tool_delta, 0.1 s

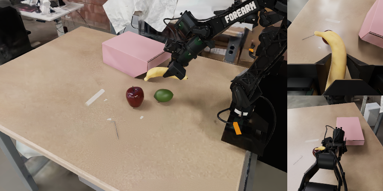R 96 465 715, -58 80 12, 22 2 97, 33. Camera 617, 1 63 78, 100 -2 0

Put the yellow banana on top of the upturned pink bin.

R515523498497500503493
